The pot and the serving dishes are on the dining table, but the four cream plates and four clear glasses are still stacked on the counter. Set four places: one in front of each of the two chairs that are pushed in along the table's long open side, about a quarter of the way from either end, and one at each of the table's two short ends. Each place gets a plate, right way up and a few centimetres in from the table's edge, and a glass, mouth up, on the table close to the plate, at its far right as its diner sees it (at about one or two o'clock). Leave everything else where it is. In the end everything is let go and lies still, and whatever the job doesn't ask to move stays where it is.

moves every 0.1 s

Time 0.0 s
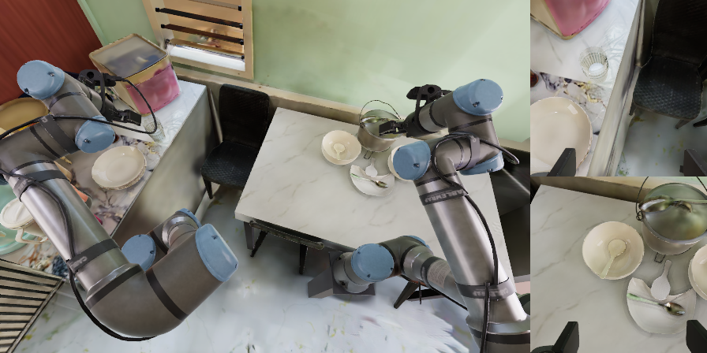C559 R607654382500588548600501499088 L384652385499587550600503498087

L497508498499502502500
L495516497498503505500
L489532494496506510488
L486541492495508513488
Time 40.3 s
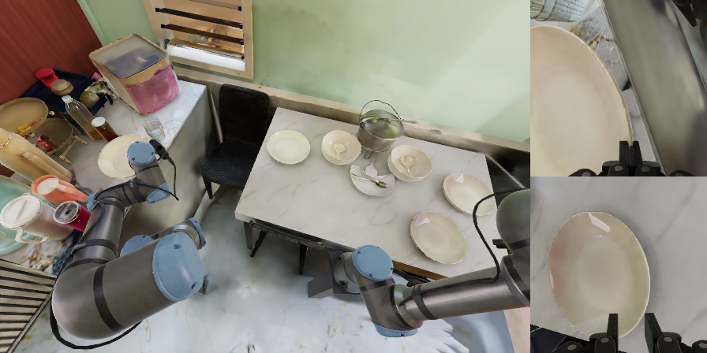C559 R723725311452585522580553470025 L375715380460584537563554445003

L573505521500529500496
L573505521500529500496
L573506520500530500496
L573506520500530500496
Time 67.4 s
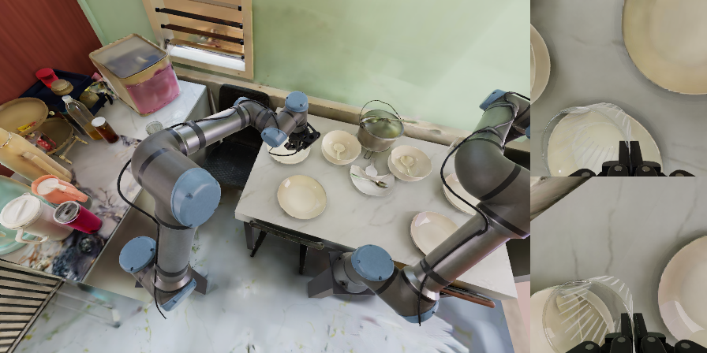C559 R732709412485598515570521431005 L540714409516598513425520437004

R528563506500505500495 L560534489500510500496
R509571502 L538552493500506500496
R504570501 L520560496500503500496
R499558500 L504556498
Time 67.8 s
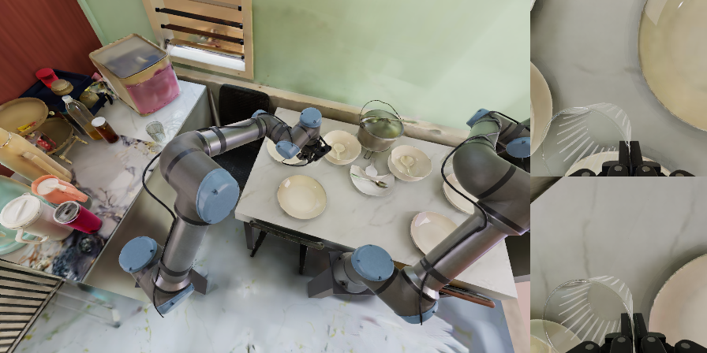C559 R737732413486598516567521429005 L553731407517598512421521443004

R499547500 L502546498
R500531500 L500531499
R499524500 L500524499
R499512500 L500513499
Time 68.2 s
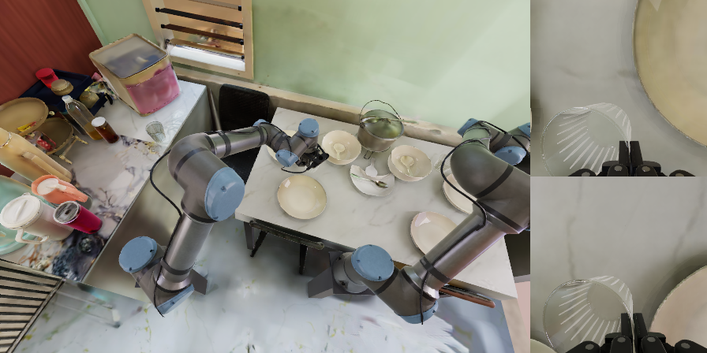C559 R737742413486598516567521429005 L553742407517598512421521443004

R499507499 L499507499
R499503500 L499503499
R499503500 L500503499
R500503500 L500503500
R500502500 L500503500
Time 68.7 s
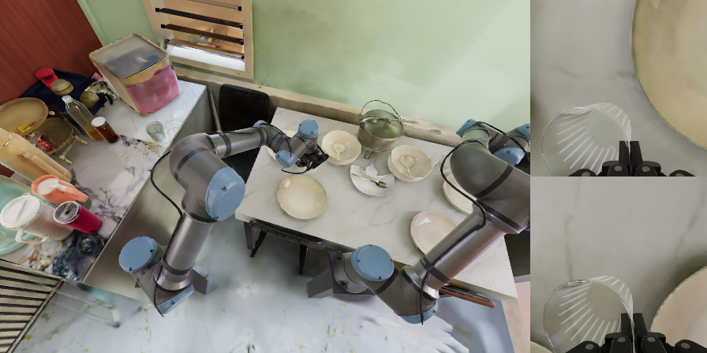C559 R737743413486598515567521429005 L553742407517598512421521443004

L500503500
L500502500
hold
hold
hold
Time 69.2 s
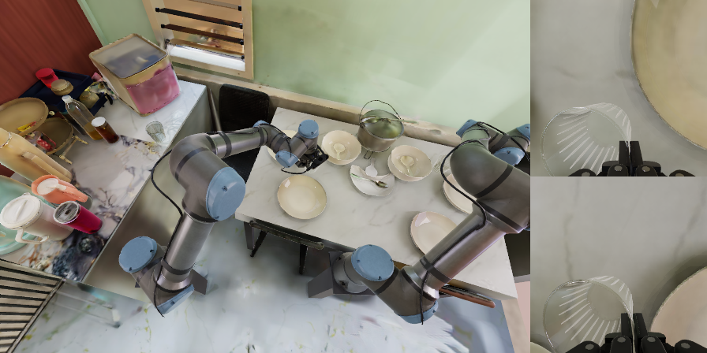C559 R737744413486598515567521429005 L553743407517598512420521443004

R500500500500500500520 L500500500500500500521
R500500500500500500520 L500500500500500500521
R500500500500500500520 L500500500500500500521
R500500500500500500508 L500500500500500500510
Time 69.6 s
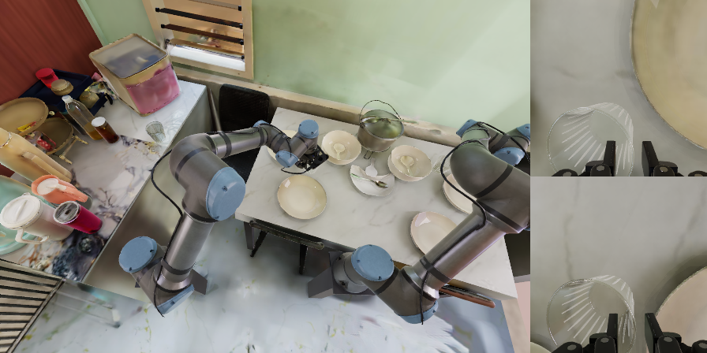C559 R737744413486598515567521429025 L553743407517598512420521443025

R501491499 L498491499
R502483497 L497483498
R503465495 L493465496
R503453493 L491453496
